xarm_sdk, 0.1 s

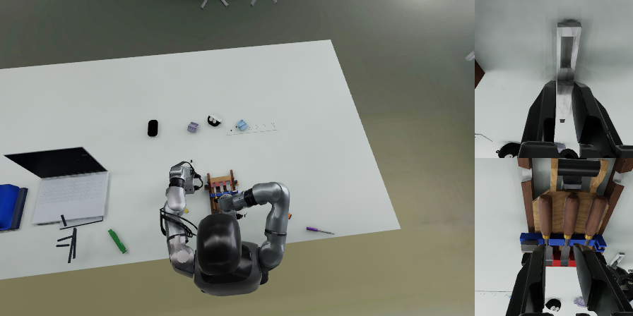R 228 -4 101, 24 2 -97, -10 99 0, 24. L 389 164 12, 29 -2 -96, 0 100 -2, 14. Camera 24 -35 1083, 38 -3 -93, -7 -100 0
right.set_servo_cartesian([227.9, -3.5, 101.2, -179.7, 14.0, -174.2])
right.set_gripper_position(252)
left.set_servo_cartesian([388.8, 163.6, 12.4, -178.7, 16.7, -179.7])
left.set_gripper_position(142)

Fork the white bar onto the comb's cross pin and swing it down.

right.set_servo_cartesian([227.9, -3.5, 101.2, -179.7, 13.9, -174.2])
right.set_gripper_position(251)
left.set_servo_cartesian([388.0, 168.3, 14.7, -180.1, 17.2, -180.6])
left.set_gripper_position(0)
